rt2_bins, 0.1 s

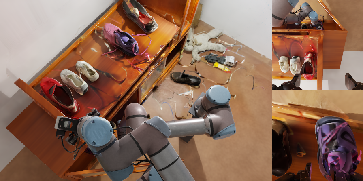R 498 265 147, 56 4 -83, -18 98 -8, 40. L 367 311 1001, 49 -1 -87, 0 100 -1, 88. Camera 45 376 1871, 25 -33 -91, -79 -61 0

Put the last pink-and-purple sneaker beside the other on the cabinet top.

0 130 128 123 128 130 128 139 128 128 128 128 128 128 0
